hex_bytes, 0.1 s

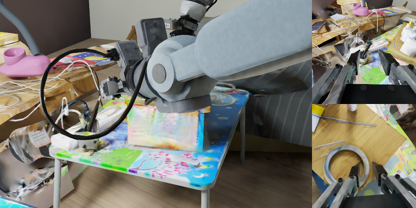R 53 336 1068, -30 91 -29, -66 2 75, 28. L -94 275 732, -46 41 79, 86 0 51, 38. Camera 457, 0 38 92, 100 -1 0

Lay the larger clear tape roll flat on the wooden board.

8157FC7FA806808802B8D8008008008008008009F3
